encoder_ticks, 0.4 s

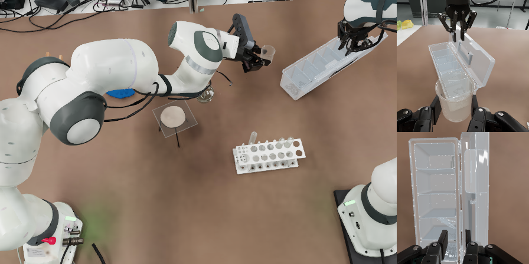R joints 9 1 -8 -129 1 131 58, 527 -524 202, 0 1 -100, -86 -52 0, 30. L joints -52 42 -7 -81 -83 160 101, 474 -218 250, 10 -86 -50, -99 -12 1, 43. Camera -214 28 1117, 44 -1 -90, -6 -100 -2
2145,2058,1956,580,2055,3544,2708,30,1461,2521,1967,1130,1105,3866,3195,43

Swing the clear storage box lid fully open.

2142,2041,1952,560,2052,3549,2703,30,1450,2545,1979,1167,1137,3863,3158,3
